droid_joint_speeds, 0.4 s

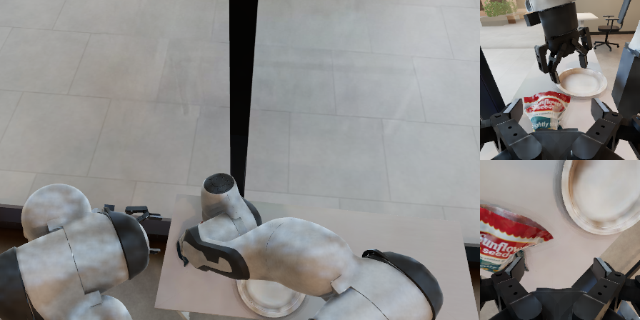R joints 37 22 4 -125 8 137 42, 383 109 152, -19 0 -98, -78 -60 16, 85. L joints -1 27 36 -133 -65 86 122, 402 284 207, 9 -94 -34, -100 -8 -5, 85. Camera 80 54 1240, 49 1 -87, 6 -100 2

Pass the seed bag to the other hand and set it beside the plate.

[0.10, 0.33, -0.10, 0.53, -0.01, -0.22, 0.48, 0.00, -0.01, 0.01, 0.01, 0.01, 0.00, 0.00, 0.00, 0.00]
